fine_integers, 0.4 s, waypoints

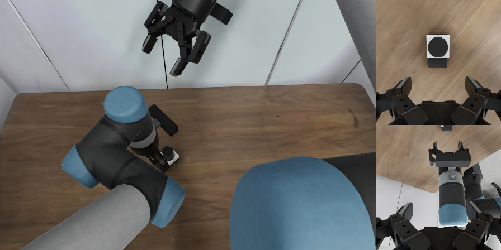R 519 50 393, -47 55 -69, -76 -65 0, 85. L 426 99 101, 4 -6 -100, -76 -65 1, 85. Camera 144 8 756, 51 -2 -86, -4 -100 0
51851,4982,39265,-23818,11033,10123,8467,42600,9852,10077,28163,-13077,875,8469

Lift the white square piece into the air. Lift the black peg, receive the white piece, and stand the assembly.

51867,4965,39254,-23697,11064,10113,8470,42612,9826,10322,28161,-13077,973,8479
